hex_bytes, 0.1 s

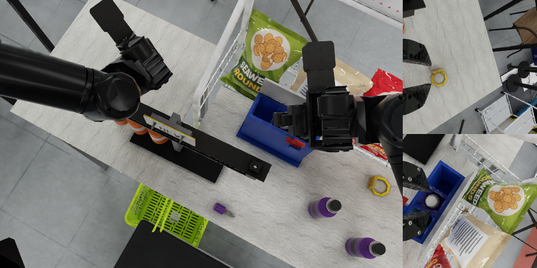R 193 769 247, -3 95 32, 100 0 7, 34. L -164 804 413, -27 83 49, 79 -10 60, 33. Camera 975, 0 96 26, 100 0 0

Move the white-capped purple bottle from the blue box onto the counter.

8097F58037F67FC7F6A62800800800800800800A84
